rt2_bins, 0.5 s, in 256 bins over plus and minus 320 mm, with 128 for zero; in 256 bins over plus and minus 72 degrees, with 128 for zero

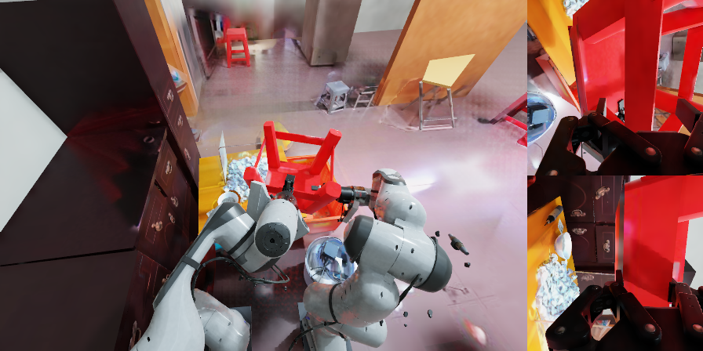R 455 -200 763, 17 98 4, -1 -4 100, 50. L 343 -64 934, 74 -23 -63, 59 -23 77, 89. Camera -66 28 1544, 63 -2 -78, -6 -100 -3

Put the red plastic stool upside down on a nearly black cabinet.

0 128 128 128 128 128 128 221 131 127 126 128 128 128 0
